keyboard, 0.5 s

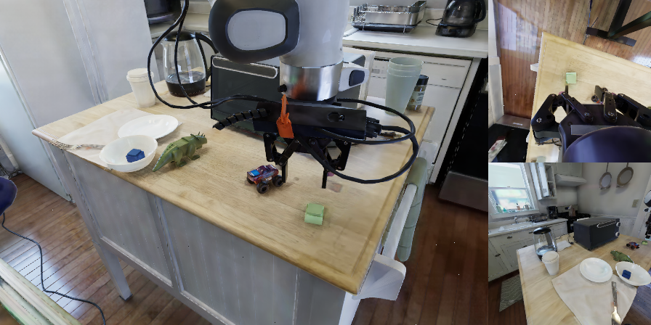R 96 331 439, 3 100 2, -95 3 32, 68. Camera 412, -2 55 84, 100 4 0

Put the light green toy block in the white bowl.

> d8 f33 s4
